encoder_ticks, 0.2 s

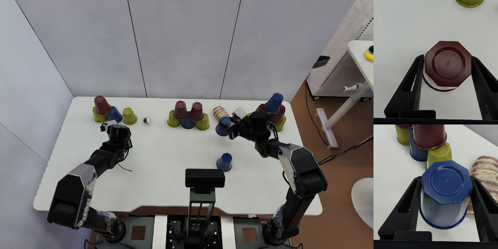R joints 18 103 -53 -25 25 -11, 407 -127 144, 65 64 -41, 70 -71 0, 53. L joints -12 83 -45 6 22 -21, 323 330 113, 69 23 -68, 32 -95 0, 53. Camera -149 50 962, 55 -1 -83, 1 -100 2
2252,3215,1443,1767,2333,1919,53,1916,2994,1540,2115,2304,1804,53

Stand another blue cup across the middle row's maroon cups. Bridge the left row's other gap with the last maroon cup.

2295,3223,1319,1869,2291,1945,40,1934,3045,1462,2145,2310,1795,40
